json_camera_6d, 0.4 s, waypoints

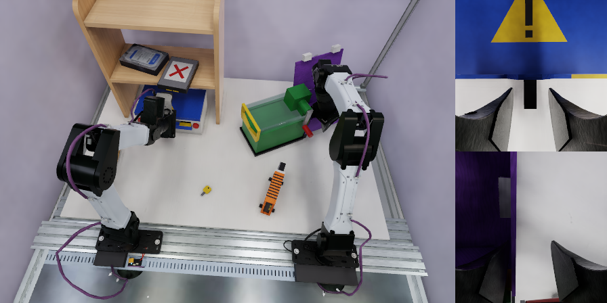R 349 -102 995, 40 42 82, 45 69 -57, 50. L -229 -86 1025, 6 -27 96, 99 10 -4, 39. Camera 888, 2 -52 -85
{"right": {"position": [0.349, -0.102, 0.995], "rotation": [0.801, -0.593, -0.085, 0.450, 0.689, -0.568], "gripper": 0.050}, "left": {"position": [-0.229, -0.086, 1.025], "rotation": [0.090, -0.957, -0.277, 0.994, 0.105, -0.037], "gripper": 0.039}}

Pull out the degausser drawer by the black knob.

{"right": {"position": [0.357, -0.127, 1.001], "rotation": [0.818, -0.546, -0.181, 0.406, 0.770, -0.491], "gripper": 0.050}, "left": {"position": [-0.230, -0.092, 1.022], "rotation": [0.090, -0.953, -0.290, 0.994, 0.104, -0.033], "gripper": 0.000}}
